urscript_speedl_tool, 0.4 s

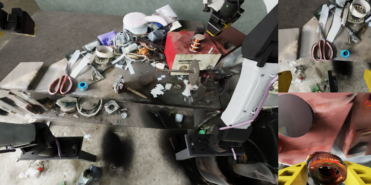R 342 340 522, 10 98 15, 84 -17 52, 43. L -362 241 350, 2 89 45, 100 -2 -1, 94. Camera 547, 1 85 52, 100 -1 0

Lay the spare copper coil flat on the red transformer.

speedl(in_tool([0.009, 0.004, 0.073, 0.10, -0.13, -0.02]), a=5) # right
rq_move(255) # right
speedl(in_tool([0.000, 0.000, 0.000, 0.00, 0.00, 0.00]), a=5) # left
rq_move(0) # left
